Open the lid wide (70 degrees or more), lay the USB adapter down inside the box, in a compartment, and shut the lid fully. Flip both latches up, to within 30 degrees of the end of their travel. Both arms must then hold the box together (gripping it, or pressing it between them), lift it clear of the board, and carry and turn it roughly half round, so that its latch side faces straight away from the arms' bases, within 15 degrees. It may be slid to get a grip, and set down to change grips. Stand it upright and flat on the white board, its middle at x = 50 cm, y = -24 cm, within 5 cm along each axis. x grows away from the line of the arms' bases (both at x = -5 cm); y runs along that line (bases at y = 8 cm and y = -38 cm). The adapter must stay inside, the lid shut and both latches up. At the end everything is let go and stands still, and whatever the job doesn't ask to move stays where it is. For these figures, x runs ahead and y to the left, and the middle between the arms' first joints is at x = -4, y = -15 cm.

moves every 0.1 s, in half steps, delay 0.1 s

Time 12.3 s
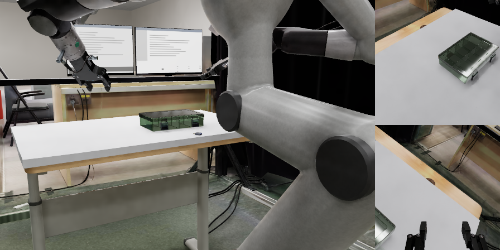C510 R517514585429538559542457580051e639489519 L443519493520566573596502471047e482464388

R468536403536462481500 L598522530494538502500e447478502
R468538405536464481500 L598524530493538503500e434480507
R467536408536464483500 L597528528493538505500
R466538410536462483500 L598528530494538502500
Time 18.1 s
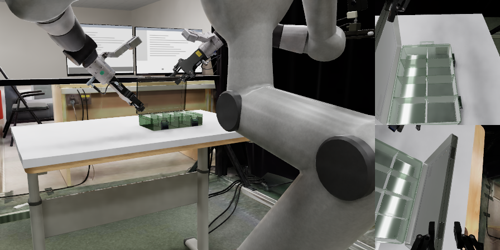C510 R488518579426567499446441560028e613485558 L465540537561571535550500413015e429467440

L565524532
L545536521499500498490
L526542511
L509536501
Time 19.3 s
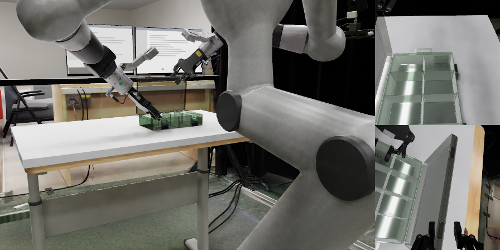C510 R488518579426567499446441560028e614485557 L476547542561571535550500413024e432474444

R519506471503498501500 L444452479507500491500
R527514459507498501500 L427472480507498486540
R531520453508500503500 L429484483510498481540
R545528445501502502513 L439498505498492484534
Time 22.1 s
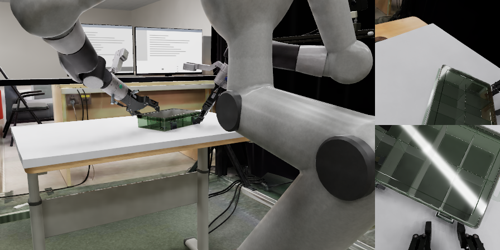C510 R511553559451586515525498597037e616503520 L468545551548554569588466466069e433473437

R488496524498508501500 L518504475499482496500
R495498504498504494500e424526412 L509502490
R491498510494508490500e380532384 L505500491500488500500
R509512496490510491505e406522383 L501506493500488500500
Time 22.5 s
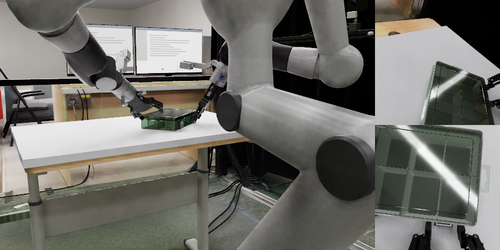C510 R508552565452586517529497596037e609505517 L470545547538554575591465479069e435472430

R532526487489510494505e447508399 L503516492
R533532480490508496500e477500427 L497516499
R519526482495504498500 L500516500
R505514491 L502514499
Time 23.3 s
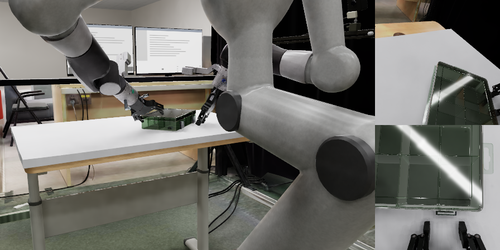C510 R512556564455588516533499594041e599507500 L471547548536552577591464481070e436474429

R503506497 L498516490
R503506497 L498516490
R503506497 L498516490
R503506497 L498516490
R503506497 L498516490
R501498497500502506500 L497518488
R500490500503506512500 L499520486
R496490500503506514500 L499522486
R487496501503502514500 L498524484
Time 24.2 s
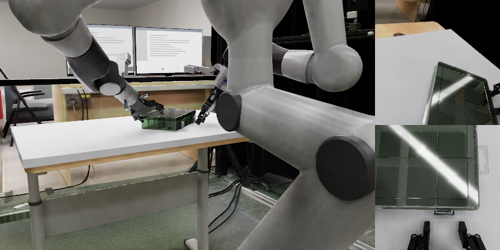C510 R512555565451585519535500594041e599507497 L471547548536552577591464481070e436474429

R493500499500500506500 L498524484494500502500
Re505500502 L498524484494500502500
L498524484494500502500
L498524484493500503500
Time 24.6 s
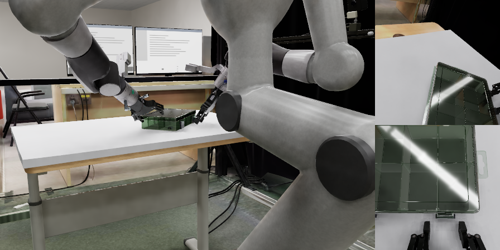C510 R510555565448583519535501594041e599506494 L471547548537551578591464481070e436474429

L498524484492500501500
L498524484492500501500
L498524484493500503500
L498524484494500502500
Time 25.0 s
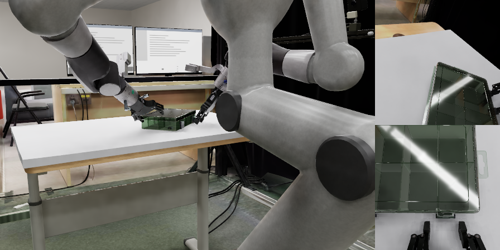C510 R510555565448583519535501594041e600506495 L471547548537552577591464481070e436474429

R501498502500484500500 L498524484494498502500
R501496504499468498500 L498524484492498501500
R506498509503478497500 L498524484492500501500
R504500509504494499500 L498524484493500503500
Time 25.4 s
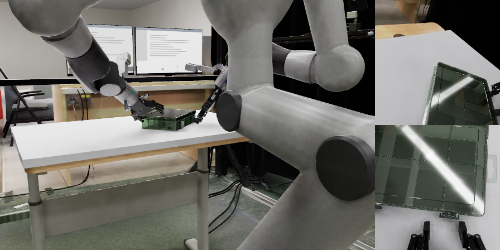C510 R510554564446583512523501597041e603507501 L471547548536551578591464481070e436474429

L498524484493500503500
L498524484493500503500
L498524484494500502500
L498524484494500502500
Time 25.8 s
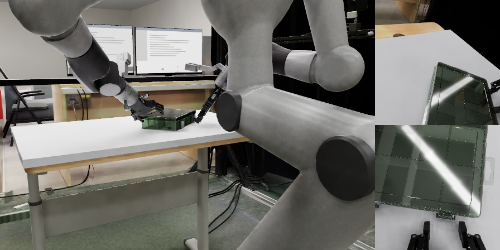C510 R510554565446583512522500598041e603507503 L471547548536552578591464481070e436474429

L498524484492500501500
L498524484492500501500
L498524484492500501500
L498524484494498502500
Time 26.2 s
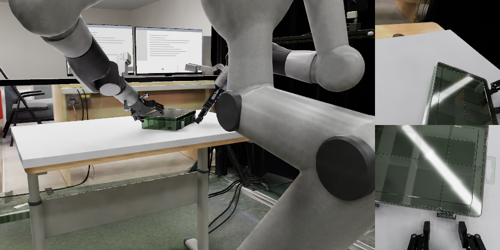C510 R511554565446583512522500598041e604507503 L471547548537552577591464481070e436474429

L498524484494498502500
L498524484493500503500
L498524484492500501500
L498524484492500501500
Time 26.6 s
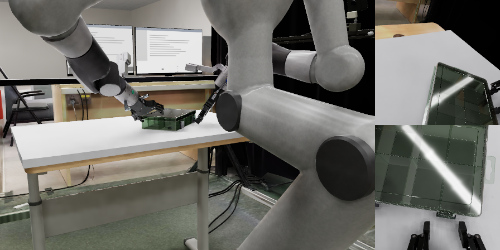C510 R511554565446583512522500598041e604507503 L471547548536551578591464481070e436474429

L498524484493500503500
L498524484493500503500
L498524484493500503500
L498524484493500503500
L498524484493500503500
L498524484494500500500
L498524484494500500500
R499502498498510494500 L498524484493500503500
R497502499497520488500 L498524484493498503500
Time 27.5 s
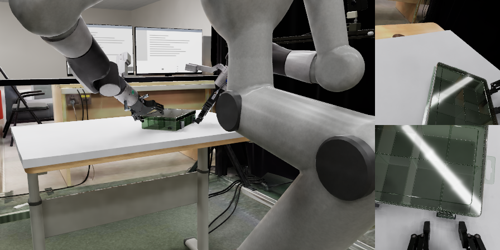C510 R511555565447584513524500597041e603507503 L471547548537551578591464480070e436474429

R484498498496518491500 L498524484493498503500
R475494503498514494500 L498524484492500501500
R475498508499508498491 L498524484492500501500
R473500507500502500491 L498524484494500500500
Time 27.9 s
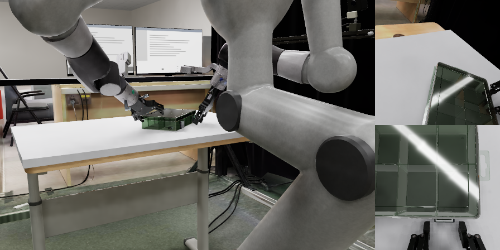C510 R509555565455587517535500594040e597508502 L471547548536552578591464481070e436474429

R483502505502500499486 L498524484494500502500
R491500504502498499491 L498524484493500503500
R504498499501498502494 L497524482493500503500
R512496493 L497524482492500501500
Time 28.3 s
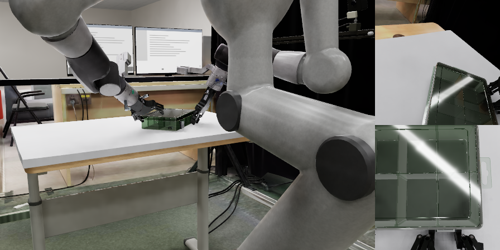C510 R507556566455588517536500593027e595508502 L471547548536551578591465481070e436474430

R520492490 L497524482492500501500
R522490489 L497524482492500501500
R516478491501500502500 L498524484494500502500
R512466493501500504500 L498524484494500502500
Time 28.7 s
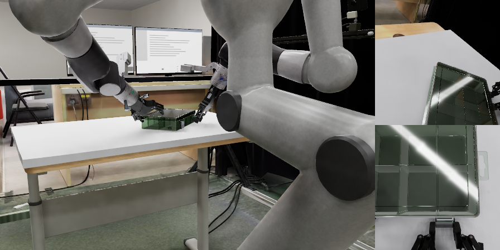C510 R510554565454587518536500593026e598508501 L471547548537552577591464481070e436474430

R509470494501498504508 L498524484493498503500
R509482496501498504508e502498484 L497524482492498501500
R526502490500500500506e510494472 L497524482492500501500
R540516482499502496500 L497524482492500501500
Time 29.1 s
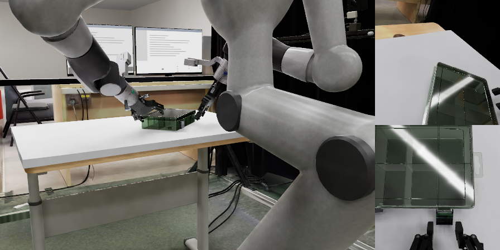C510 R512549564452586518535500594032e600507499 L471547548536552578592464481070e436474429

R528532489498500494481 L497524482493500503500
R507540497498500494480 L497524482494500502500
R478528509499500496486 L497524482494500502500
R455508516 L497524482492500501500
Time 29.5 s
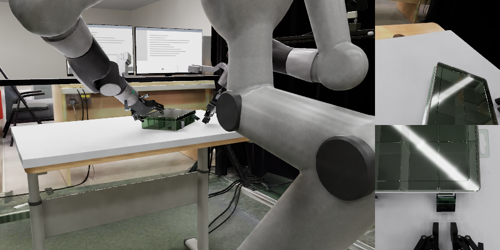C510 R516556562455588517536500593015e602506496 L471547548536551578592465481070e436474429

R465480514501500504500 L497524482492500501500
R485462506502500506500 L498524484492500501500
R478456509503498507500 L498524484493500503500
R465460514506498509500 L498524484493500503500
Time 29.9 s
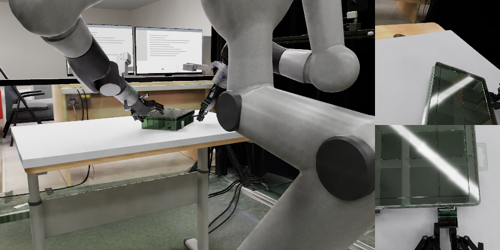C510 R511552564453587517536501593013e598507498 L471547548536552578591464481070e436474429

R476474510505498507500e482502503 L498524484494500500500
R490488502 L500524483494500500500
R518488491501500502529 L500524483493500503500
R538482483501500504529 L498524484493500503500
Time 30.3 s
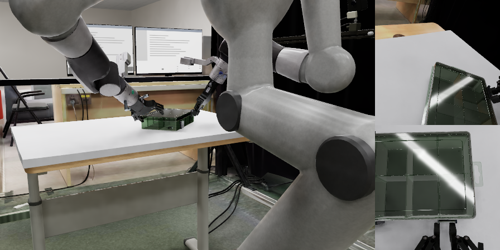C510 R508548566450584519535500594018e596507499 L471547548536551578591464481070e436474430

R542484477501500504520 L497524482493500503500
R537486474501500502505 L499524481492500501500
R520492486 L499524481492500501500
R507498497 L497524482492500501500
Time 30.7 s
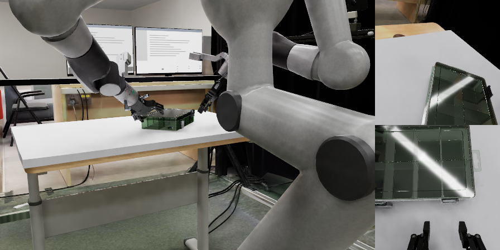C510 R514545562448583520535500594042e602506493 L471547548536552578591464481070e436474430

L497524482493500503500
L498524484494500502500
L498524484494500502500
L499524481492500501500
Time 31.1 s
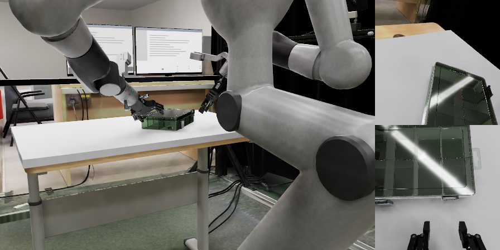C510 R515545561448583520535500594042e603505493 L471547548536551578592465481070e436474430

L499524481492500501500
L497524482492500501500
R497498499e501500497 L497524482493500503500
R491494499501500504500e503500501 L497524482493500503500
R481486501505498507500e505500507 L497524482493500503500
R473480502507496508500e505502513 L497524482492500501500
R462474502508494510500e504504522 L497524482492500501500
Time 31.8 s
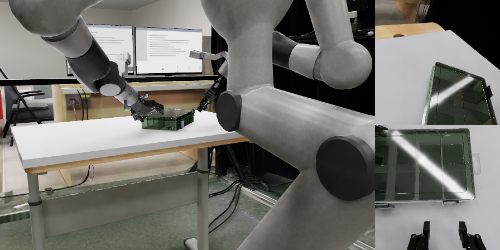C510 R513543562445581521535500594042e604506494 L471547548536552578591464481070e436474430

R455470501507492512500e507504527 L498524484493500503500
R452466498508492514500e508504531 L498524484494500502500
R451466496510494513500e510504535 L497524482494500502500
R449464492510494513500e511502539 L497524482492500501500
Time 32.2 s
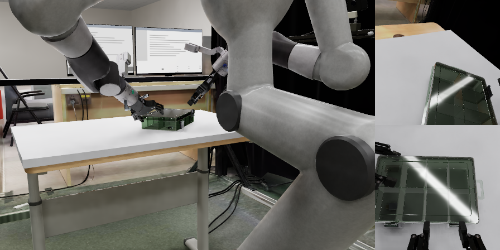C510 R504537562437575522531498595042e605506499 L471547548536551578591465481070e436474430

R450462488508492514500e511502543 L499524481492500501500
R453464484505494513500e510500546 L497524482492500501500
R456468481504494511500e510500548 L497524482493500503500
R462474476504494509500e513498549 L497524482493500503500
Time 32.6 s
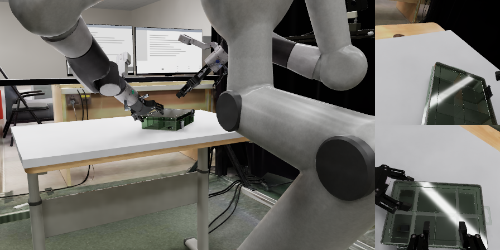C510 R494530559429567522528498596042e607506508 L471547548536551578591464481070e436474430

R468480474501496508500e514494551 L497524482493500503500
R476486473500496504500e514492551 L497524482493500503500
R483494474499498503500e514492551 L497524482492500501500
R491502473497498499500e513488549 L497524482492500501500
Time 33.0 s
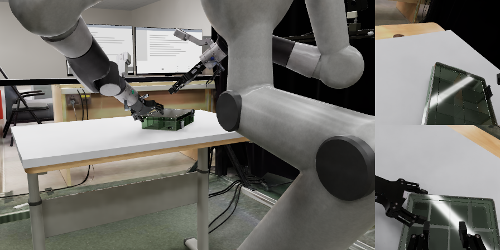C510 R488526554425563520526500597042e610505517 L471547548536552578591464481070e436474430

R501512471496498495500e515488548 L497524482493500503500
R509520475497500493500e515486548 L497524482494500502500
R517526478496502489500e514484546 L497524482494500502500
R524530480497502486500e512484545 L497524482492500501500
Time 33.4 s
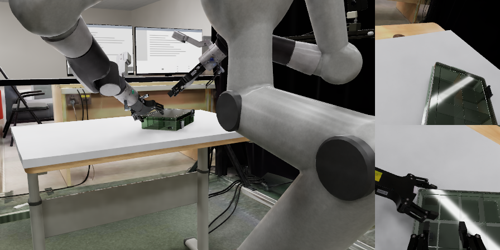C510 R488529548428567518527503596042e612503527 L471547548536551578591465481070e436474430

R530532484498502484500e512482540 L498524484492500501500
R535536484496502484500e513482538 L498524484492500501500
R539536489497502482500e512482534 L497524482493500503500
R542536492499502481500e510482530 L497524482493500503500
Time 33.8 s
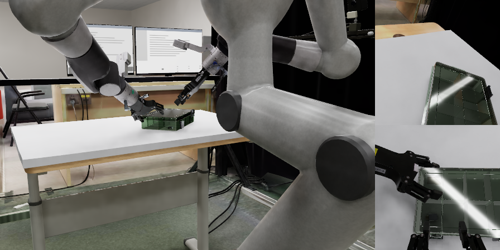C510 R495536545436575517530504595042e615499535 L471547548536552578591464481070e436474430

R541532494500502483500e509484527 L498524484493500503500
R539530495498502484500e510484524 L498524484493500503500
R535524497499502486500e508488520 L497524482493500503500
R530520499502502488500e506490515 L497524482494500500500
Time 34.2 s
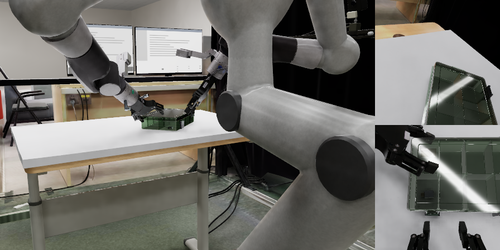C510 R503543543447583516532502595042e617496540 L471547548536552577591465481070e436474430

R523514497501500491500e504492511 L497524482494500500500
R514508497e503496507 L498524484493498503500
R504502500e501498502 L498524484493498503500
L498524484492500501500
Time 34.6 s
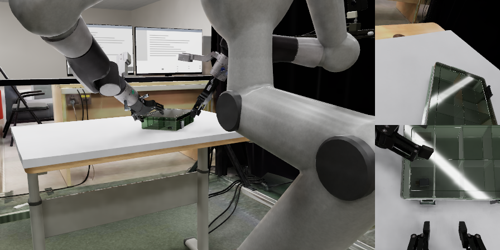C510 R507545543451586516532500595042e617495542 L471547548536552578592465481070e436474430

L497524482492500501500
L497524482494500500500
L497524482494500502500
L497524482493500503500
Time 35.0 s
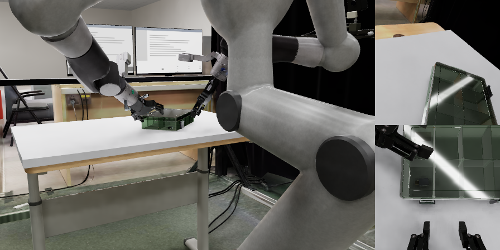C510 R507545543451586517532500595042e618495542 L471547548536551578591464481070e436474430

L498524484493500503500
L498524484492500501500
L497524482492500501500
L497524482493500503500
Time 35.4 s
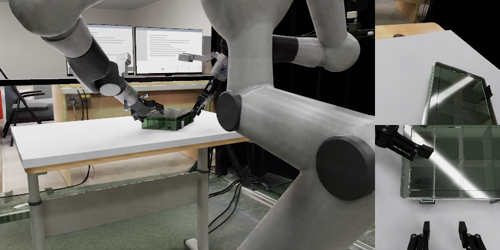C510 R507545543451586517532500595042e617495542 L471547548536552578591464481070e436474430

L498524484493500503500
R494514491499500496500 L498524484493500503500
R488526486498500494500 L497524482494500500500
R479538480497500493500 L497524482494500500500
R475544480499500492500e457508515 L498524484493500503500
